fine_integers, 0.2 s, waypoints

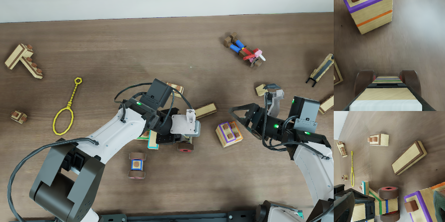R 295 -192 119, 52 66 -55, -13 -57 -81, 74. L 258 -32 78, -10 -64 -76, -99 14 1, 32. Camera 29 31 896, 35 -1 -94, -3 -100 0
29486,-19194,11896,-21490,4529,-5236,7421,25766,-3217,7805,16620,-19093,6027,3163

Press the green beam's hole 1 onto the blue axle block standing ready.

29470,-19169,11958,-21532,4511,-5207,7453,25909,-3415,8239,16524,-19134,6189,4253
